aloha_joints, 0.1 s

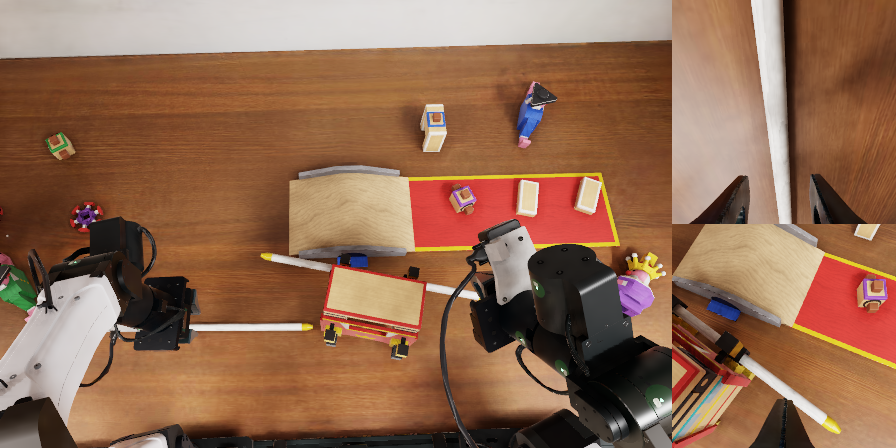R joints 23 43 43 -49 0 0, 215 -155 204, 60 26 -76, 39 -92 -1, 0. L joints 10 82 40 -50 14 -75, 200 247 45, -1 -26 -97, 100 -6 1, 30. Camera 66 30 793, 36 -1 -93, -3 -100 0
[0.182, 1.429, 0.697, -0.870, 0.246, -1.312, 0.33, 0.407, 0.743, 0.747, -0.852, 0.000, 0.003, 0.00]

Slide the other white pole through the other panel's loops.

[0.161, 1.455, 0.663, -0.809, 0.226, -1.360, 0.34, 0.407, 0.743, 0.747, -0.852, 0.000, 0.003, 0.00]
